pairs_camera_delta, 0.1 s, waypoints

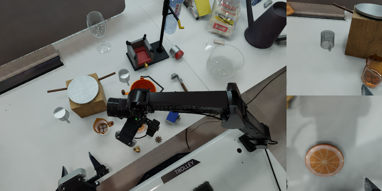R -18 109 731, -1 37 93, -87 -46 17, 79. L -222 227 618, -48 -71 52, 87 -46 17, 86. Camera 771, 1 -37 -93

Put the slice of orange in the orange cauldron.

R: position x=+0 y=+9 z=+23 rotation rx=+0.3 ry=-0.3 rz=-0.1 grip=-1
